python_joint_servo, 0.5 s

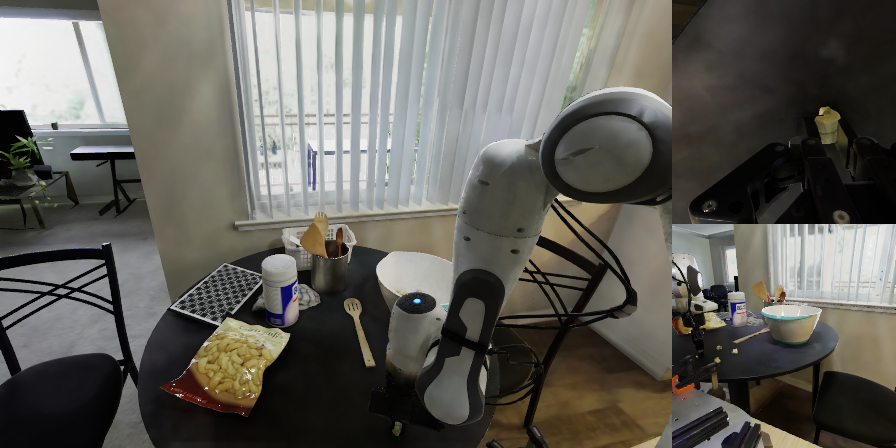R joints 36 27 -1 -150 -10 178 79, 322 241 22, 0 -1 -100, 54 84 -1, 17. Camera -89 521 736, 87 -26 -42, -28 -96 2
arm.servo_j([0.629, 0.467, -0.018, -2.625, -0.169, 3.107, 1.373])
arm.gripper.move(0.017)

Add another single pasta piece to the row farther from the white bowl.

arm.servo_j([0.629, 0.500, -0.018, -2.586, -0.168, 3.103, 1.374])
arm.gripper.move(0.003)
